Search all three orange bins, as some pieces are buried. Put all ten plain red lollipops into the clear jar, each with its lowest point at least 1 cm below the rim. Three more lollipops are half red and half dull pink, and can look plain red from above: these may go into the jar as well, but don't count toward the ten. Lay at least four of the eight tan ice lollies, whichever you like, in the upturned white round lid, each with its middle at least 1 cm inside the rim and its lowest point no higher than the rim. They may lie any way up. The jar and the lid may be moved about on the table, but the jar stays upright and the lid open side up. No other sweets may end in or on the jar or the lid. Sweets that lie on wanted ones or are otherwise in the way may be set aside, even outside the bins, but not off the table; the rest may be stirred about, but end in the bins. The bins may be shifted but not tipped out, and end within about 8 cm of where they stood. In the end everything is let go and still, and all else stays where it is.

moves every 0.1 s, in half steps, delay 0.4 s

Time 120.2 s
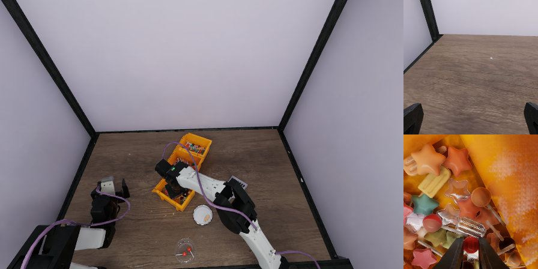C549 R477715346499598518587492548012 L403694349473522594596505526088

R504528492494498494500
R504528492494498494500
R502520494494500496500
R502510496496500498500
R500488496498500498500
R500464498500500500500
R500430496
R498398492
R497368488
R501356478
R510372470
R514390467
R519426449496494496500
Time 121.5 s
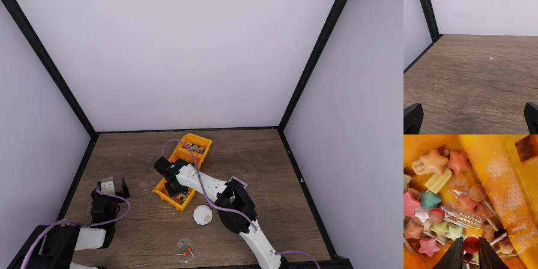C549 R476707346498598519588493548012 L403694349473522594596505526088

R518448433494488496500
R520464391490476495500
R520460359488466499500
R517454329486454505500
